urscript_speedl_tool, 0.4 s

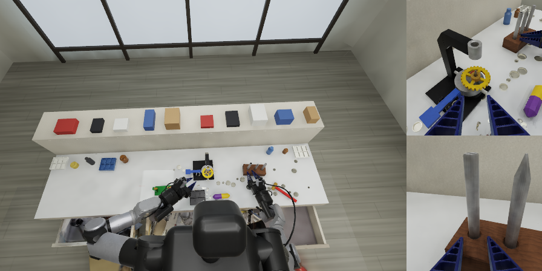R 312 1257 422, -30 12 95, 95 0 30, 30. L -64 1131 328, 67 38 64, 69 0 -72, 30. Camera 1317, 0 87 49, 100 0 0

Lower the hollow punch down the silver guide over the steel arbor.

speedl(in_tool([0.000, 0.001, 0.033, 0.00, 0.00, 0.00]), a=5) # right
rq_move(182) # right
speedl(in_tool([0.000, 0.000, 0.000, 0.00, 0.00, 0.00]), a=5) # left
rq_move(181) # left
